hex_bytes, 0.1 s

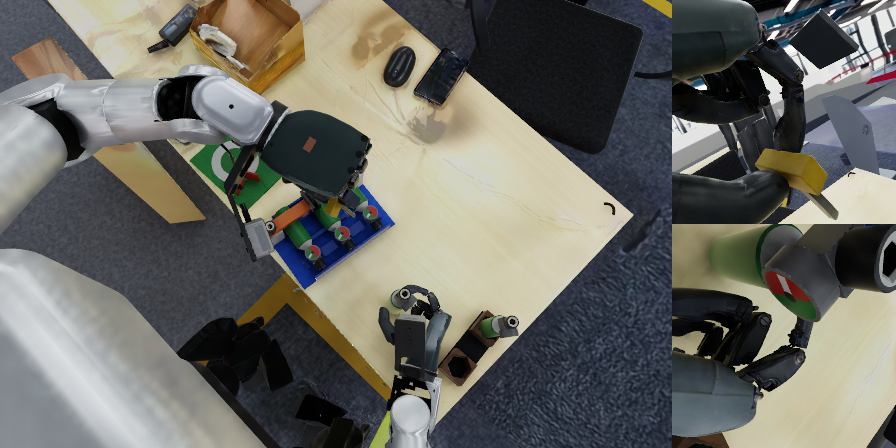R 112 825 119, -60 29 75, 74 -14 65, 33, tips 23 100 130, 3 146 140, -23 94 76, -48 99 82, -69 120 74. L 1 571 210, 43 90 -5, -80 40 44, 9, tips 20 -67 81, 8 -126 133, -18 -102 65, -33 -120 76, -54 -128 64. Camera 901, 0 95 30, 100 0 0

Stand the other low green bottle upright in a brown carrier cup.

800800800800800800FFF800800800800800800800800800800800800800800800800800800800800800FFF800800800800800800800800800800800800800800800
